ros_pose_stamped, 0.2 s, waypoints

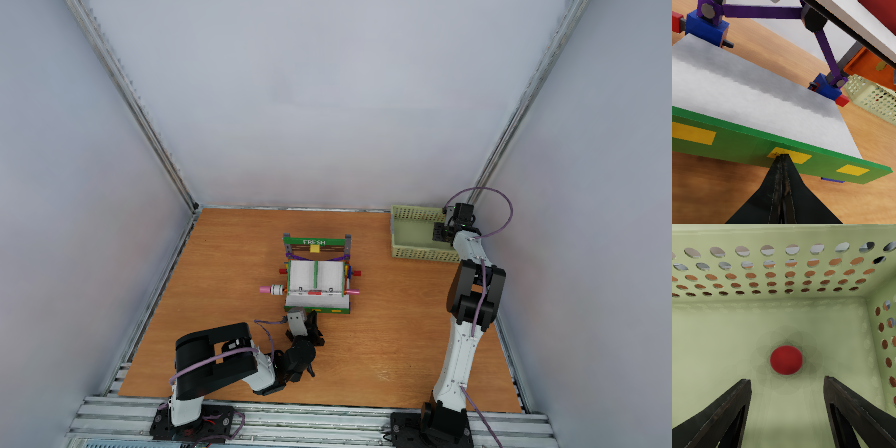R 613 -450 50, 64 -7 -77, -11 -99 0, 49. L 275 13 49, 94 -22 -26, -8 -88 48, 0. Camera -51 -64 895, 63 2 -77, 3 -100 0
right_pose: {position: {x: 0.6130, y: -0.4500, z: 0.0499}, orientation: {x: 0.939, y: -0.050, z: 0.340, w: 0.018}}
right_gripper: {position: 0.0494}
left_pose: {position: {x: 0.2754, y: 0.0134, z: 0.0489}, orientation: {x: 0.785, y: 0.110, z: 0.567, w: 0.223}}
left_gripper: {position: 0.0000}

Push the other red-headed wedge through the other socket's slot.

right_pose: {position: {x: 0.6136, y: -0.4486, z: 0.0520}, orientation: {x: 0.938, y: -0.049, z: 0.342, w: 0.016}}
right_gripper: {position: 0.0503}
left_pose: {position: {x: 0.2826, y: 0.0099, z: 0.0489}, orientation: {x: 0.786, y: 0.103, z: 0.564, w: 0.230}}
